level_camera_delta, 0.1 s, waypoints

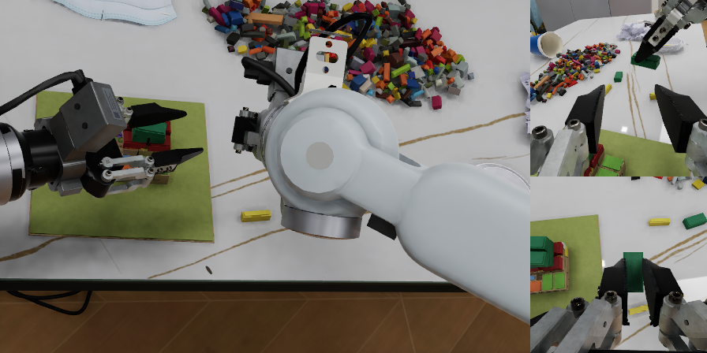R 172 740 617, 1 75 66, 100 1 -2, 14. L 90 738 598, 88 15 46, 44 13 -89, 43. Camera 854, 18 78 59, 97 -23 0

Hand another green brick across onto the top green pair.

R475496497502488500486 L502500506503522503501
